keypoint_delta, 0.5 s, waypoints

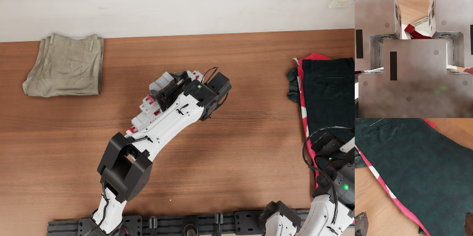R 453 703 182, 52 65 56, 74 -1 -67, 89. L -54 699 381, -64 42 65, -72 -2 -70, 76. Camera 904, -1 93 36, 100 1 0

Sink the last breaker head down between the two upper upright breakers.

R500500500503501497497501503 L500500500491501492509500509
